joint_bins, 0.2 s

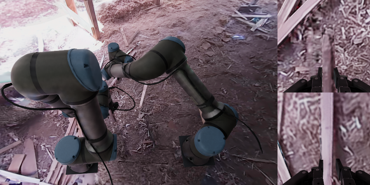R joints -46 -150 -71 -50 97 71, 611 153 40, -9 4 -99, -45 -89 0, 29. L joints -88 -107 -153 -14 90 -17, 286 181 101, -3 -2 -100, 33 -94 0, 26. Camera -156 0 1114, 50 -1 -87, -6 -100 -2

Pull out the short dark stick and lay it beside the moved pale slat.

128 128 128 128 128 128 1 125 154 131 98 128 125 1
